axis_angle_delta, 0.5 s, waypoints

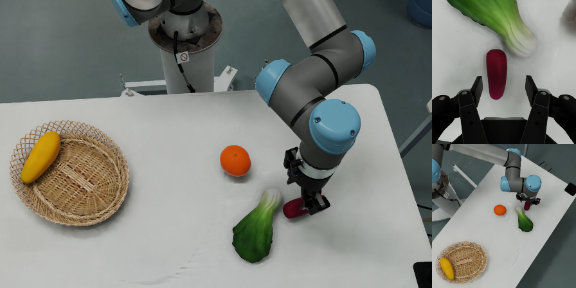R 453 493 84, -1 0 -100, -72 -70 0, 62. Camera 809 438 887, -44 -18 -88, -39 92 1

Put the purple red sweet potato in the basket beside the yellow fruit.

position: -0.4 2.1 -1.9; rotation: -0.27 -0.66 -0.70 0.6; gripper: 6.2
